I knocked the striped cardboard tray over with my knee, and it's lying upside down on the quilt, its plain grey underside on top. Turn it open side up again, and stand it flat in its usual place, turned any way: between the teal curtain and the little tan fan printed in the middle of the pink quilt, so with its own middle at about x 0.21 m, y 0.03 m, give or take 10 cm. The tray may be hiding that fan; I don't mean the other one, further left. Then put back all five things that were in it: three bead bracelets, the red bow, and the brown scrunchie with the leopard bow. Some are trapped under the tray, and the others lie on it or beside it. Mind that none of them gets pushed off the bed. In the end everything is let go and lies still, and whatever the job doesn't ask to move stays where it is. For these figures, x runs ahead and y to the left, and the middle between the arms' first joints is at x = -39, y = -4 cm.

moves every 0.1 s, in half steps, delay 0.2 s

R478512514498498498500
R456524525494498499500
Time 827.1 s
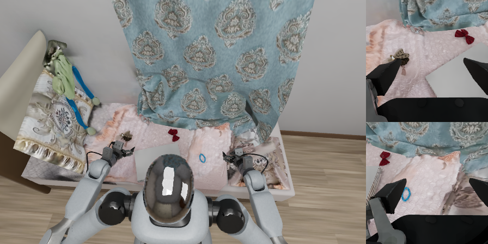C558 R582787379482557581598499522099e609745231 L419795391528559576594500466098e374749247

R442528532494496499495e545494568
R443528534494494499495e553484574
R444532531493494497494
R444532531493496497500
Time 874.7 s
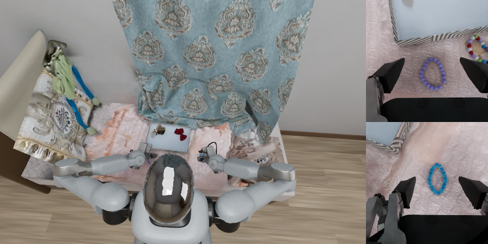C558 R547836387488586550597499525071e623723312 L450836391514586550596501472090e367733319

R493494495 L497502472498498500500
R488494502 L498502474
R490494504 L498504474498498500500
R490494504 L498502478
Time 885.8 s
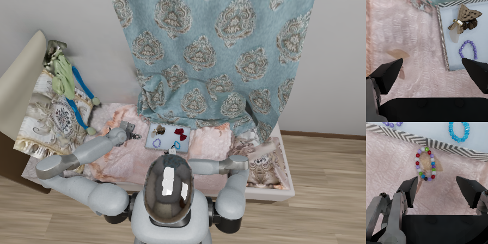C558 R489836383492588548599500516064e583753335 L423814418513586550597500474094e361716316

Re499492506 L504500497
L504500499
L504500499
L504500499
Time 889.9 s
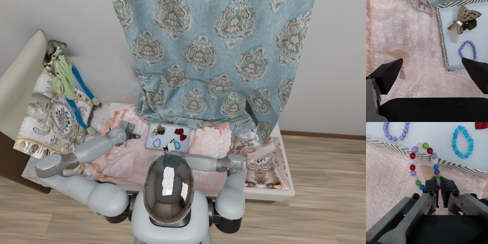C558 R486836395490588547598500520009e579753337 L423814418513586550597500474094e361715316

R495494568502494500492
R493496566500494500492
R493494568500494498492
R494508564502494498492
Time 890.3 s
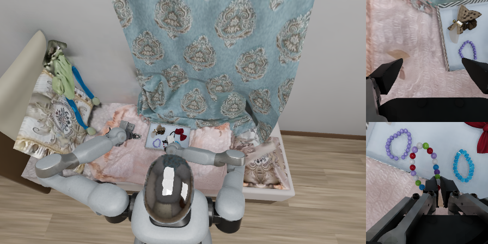C558 R483835408487588546597501526009e576749342 L423814418513586550597500474094e361715316

R494524560502494500492
R502544536
R507546519
R505542505e485500505
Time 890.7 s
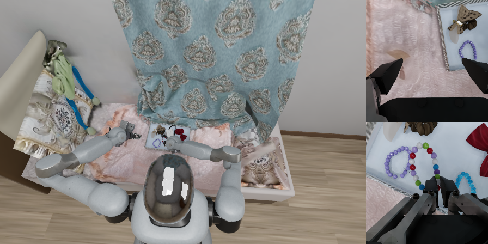C558 R482839419485587546595500530009e571747345 L423814418513586550597500474094e361715316

R502536502e487496506
R503526504
R503520504
R502518502
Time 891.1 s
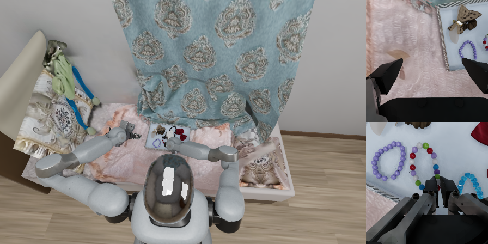C558 R482846419486588546595500530009e568748345 L423814418513586550597500474094e361715316

R502518500
R500516500
R500516500
R500512500
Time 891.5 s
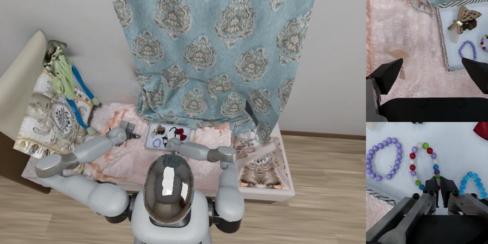C558 R482849419486588546596500530008e567749345 L423814418513586550597500474094e361715316

R500508500500500500516
R500504500500500500516
R500504500500500500513e497492507
R502504500e497492507
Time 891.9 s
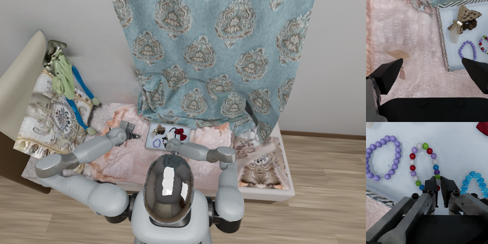C558 R482850419486587546595500530019e566749345 L423814418513586550597500474094e361715316

R504504499
R504504499
R504504499
R504504499
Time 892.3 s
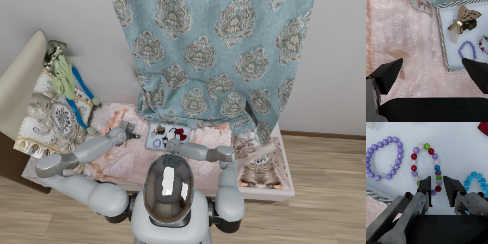C558 R482850419485587547595500530022e568747346 L423814418513586550597500474094e361715316

R504504499
R504504499
R504504499
R504504499
R504504499
R504504499
R504504499
R509460490
R515416479
R527404481500500502511
R538420482501498504511
R554448483500498502517
R553458487502498502512
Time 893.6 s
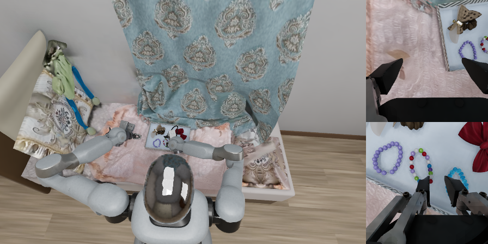C558 R490837415487588545596500529031e578742345 L423814418513586550597500474094e361715316

R551462488502498502516
R553462489500498500511
R553462491500500502516
R551460492502500502511
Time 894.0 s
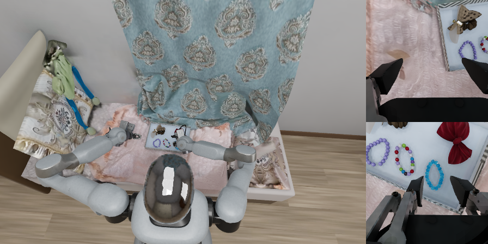C558 R503830412487588545596499529050e591737341 L423814418513586550597500474094e361715316

R555464487502498502516e554456481
R553462487500498502512e552452481
R557464491500498500517
R553464489500498500511
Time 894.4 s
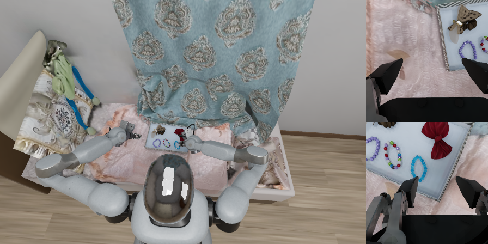C558 R515824410486588546596500529068e602730336 L423814418513586550597500474094e361715316

R551468490502500500516
R541472491502500502511
R529476493500498502507e526464484
R516482497e512464500
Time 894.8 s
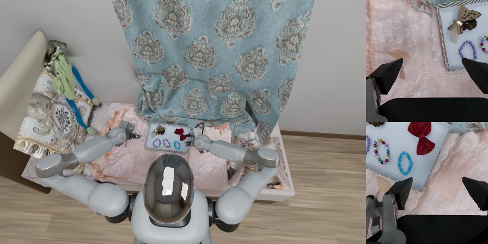C558 R526818408486588546596500528086e610724331 L423814418513586550597500474094e361715316

R512484500502498500510
R513488496502498500510
R516486497502500500507
R512488498
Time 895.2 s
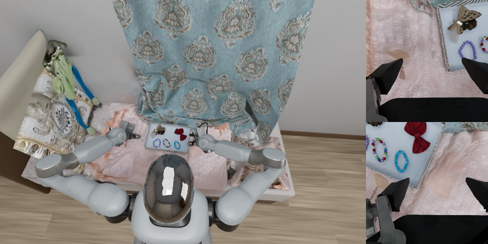C558 R530816407486588546596500529095e613719329 L423814418513586550597500474094e361715316

R508488499e506472501
R510488498e505468503
R510488500
R510490498
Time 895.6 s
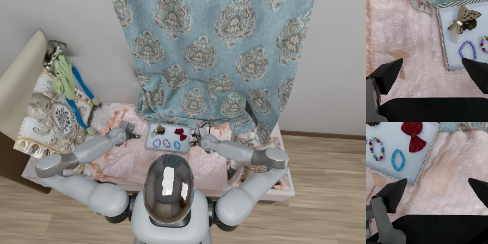C558 R533814407486588546596500529097e615716327 L423814418513586550597500474094e361715316

R502492500
R498494500
R496496499
R496496499
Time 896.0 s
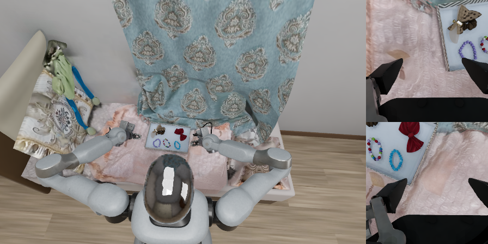C558 R535814407487588546596500529097e616714327 L423814418513586550597500474094e361715316

R496496501
R496496501
R496496501
R496496501
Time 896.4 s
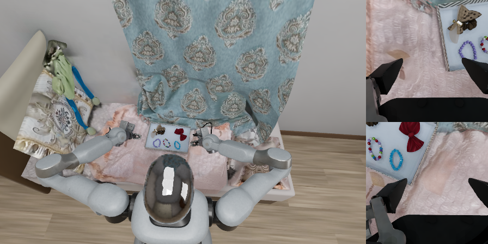C558 R535814407486588546596500529097e616714326 L423814418513586550597500474094e361715316

R496496501
R496496501
R496496503
R498496502
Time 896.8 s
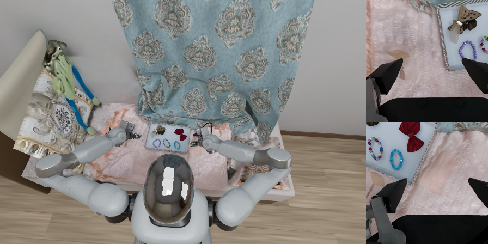C558 R535814406486588546596500529097e616714326 L423814418513586550597500474094e361715316

hold
hold
hold
hold
